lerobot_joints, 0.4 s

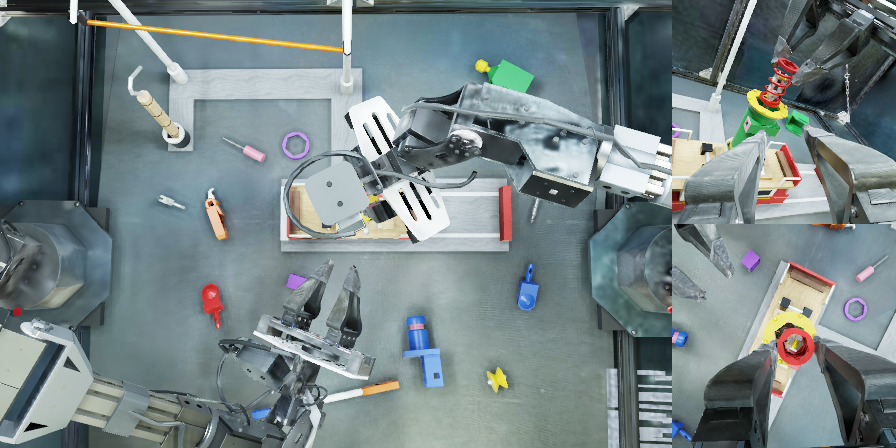R joints -19 6 -4 18 67 -50, 85 -13 228, -18 40 -90, 88 47 4, 26. L joints -28 29 6 83 97 -157, -5 10 199, 95 -31 -1, -27 -82 51, 26. Camera -3 4 857, 8 2 -100, 1 -100 -2
{"right_j1.pos": -18.8, "right_j2.pos": 6.1, "right_j3.pos": -3.5, "right_j4.pos": 18.2, "right_j5.pos": 67.5, "right_j6.pos": -49.8, "right_grip.pos": 46, "left_j1.pos": -28.5, "left_j2.pos": 28.9, "left_j3.pos": 6.3, "left_j4.pos": 82.8, "left_j5.pos": 97.2, "left_j6.pos": -156.7, "left_grip.pos": 46}

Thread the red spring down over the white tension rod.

{"right_j1.pos": -18.7, "right_j2.pos": 6.2, "right_j3.pos": -6.8, "right_j4.pos": 17.8, "right_j5.pos": 69.9, "right_j6.pos": -48.3, "right_grip.pos": 0, "left_j1.pos": -28.5, "left_j2.pos": 28.9, "left_j3.pos": 6.3, "left_j4.pos": 82.8, "left_j5.pos": 97.2, "left_j6.pos": -156.7, "left_grip.pos": 46}
